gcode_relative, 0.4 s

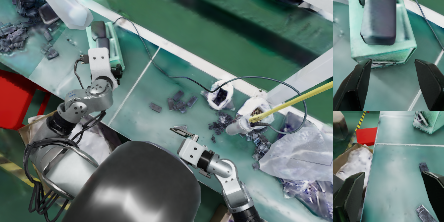R 154 36 101, -7 94 -34, 100 7 0, 62. L 247 304 103, 60 46 -65, 60 -80 -1, 50. Camera 110 13 728, 18 11 -98, 54 -84 0

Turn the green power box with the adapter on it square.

T1 G91 G1 X0.0 Y0.0 Z0.0 A0.0 B0.0 C0.0 S62.2
T2 G91 G1 X12.1 Y-15.3 Z-10.7 A1.0 B-1.2 C2.4 S41.6
